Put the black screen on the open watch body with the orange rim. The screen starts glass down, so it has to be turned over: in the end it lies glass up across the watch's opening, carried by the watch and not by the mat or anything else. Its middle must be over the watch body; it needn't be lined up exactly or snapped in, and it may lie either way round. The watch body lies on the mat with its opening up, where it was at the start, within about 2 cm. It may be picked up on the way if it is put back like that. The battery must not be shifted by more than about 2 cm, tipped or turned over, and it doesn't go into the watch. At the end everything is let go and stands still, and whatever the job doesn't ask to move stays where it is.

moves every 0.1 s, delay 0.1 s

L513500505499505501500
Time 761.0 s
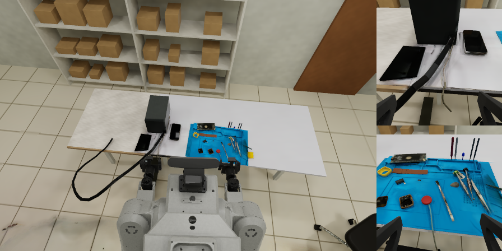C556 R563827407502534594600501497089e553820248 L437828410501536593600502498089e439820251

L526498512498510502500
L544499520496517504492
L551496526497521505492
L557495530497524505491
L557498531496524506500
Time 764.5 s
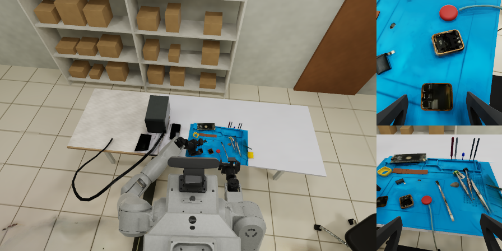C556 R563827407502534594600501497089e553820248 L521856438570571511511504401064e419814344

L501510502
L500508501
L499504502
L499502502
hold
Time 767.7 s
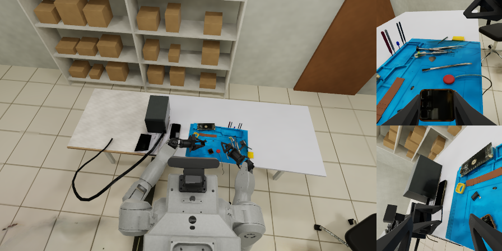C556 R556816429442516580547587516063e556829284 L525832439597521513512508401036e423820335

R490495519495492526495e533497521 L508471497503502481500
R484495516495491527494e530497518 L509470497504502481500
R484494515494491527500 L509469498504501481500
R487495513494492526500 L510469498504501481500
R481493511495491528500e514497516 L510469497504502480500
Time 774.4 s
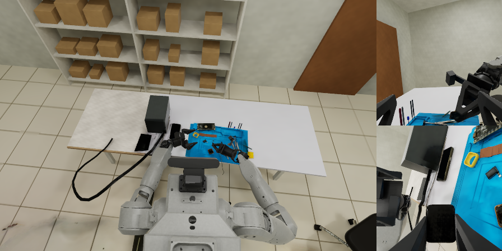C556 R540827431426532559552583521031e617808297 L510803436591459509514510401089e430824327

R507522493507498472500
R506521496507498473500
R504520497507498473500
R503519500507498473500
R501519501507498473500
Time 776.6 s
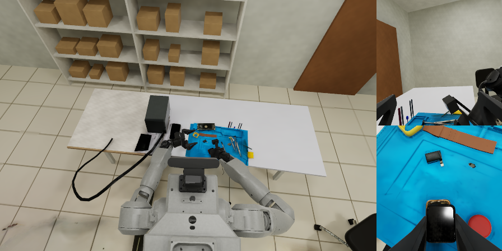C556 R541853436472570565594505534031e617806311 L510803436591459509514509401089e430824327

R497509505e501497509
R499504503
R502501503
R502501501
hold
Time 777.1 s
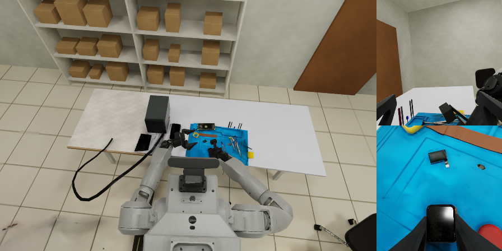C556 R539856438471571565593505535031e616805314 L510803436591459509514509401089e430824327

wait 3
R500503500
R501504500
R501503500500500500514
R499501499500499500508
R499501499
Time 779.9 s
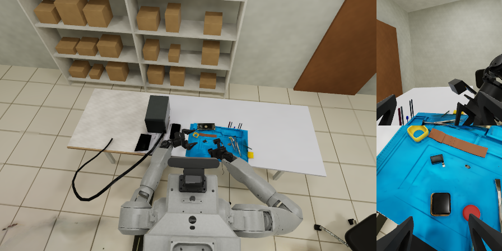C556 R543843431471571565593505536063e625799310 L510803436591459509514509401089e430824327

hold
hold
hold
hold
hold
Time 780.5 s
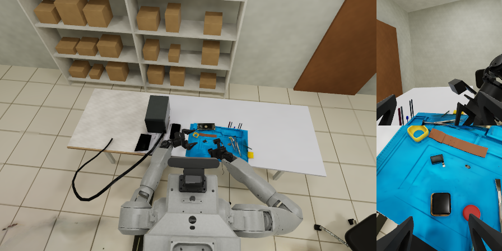C556 R543843431471571565593505536063e625799310 L510803436591459509514509401089e430824327

done
